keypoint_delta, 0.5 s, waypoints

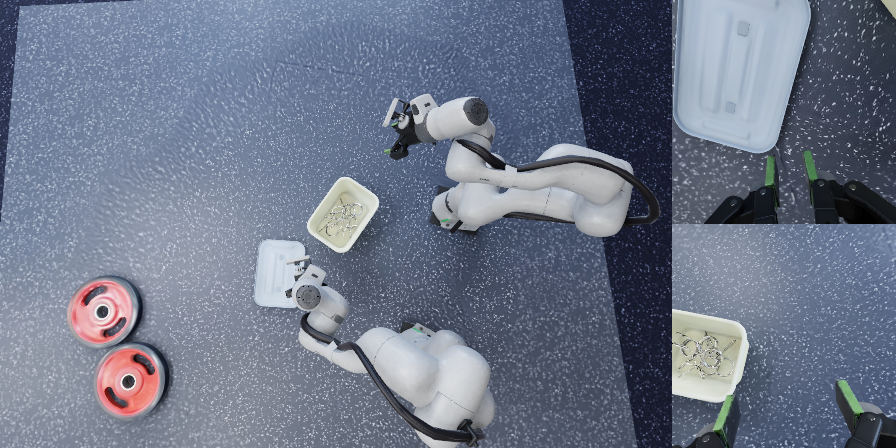R 177 1036 427, -46 88 15, 29 -2 96, 87. L -125 1268 -63, -14 99 3, 95 13 30, 26. Camera 1445, 0 99 14, 100 0 0

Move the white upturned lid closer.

L465592548528497482532507510
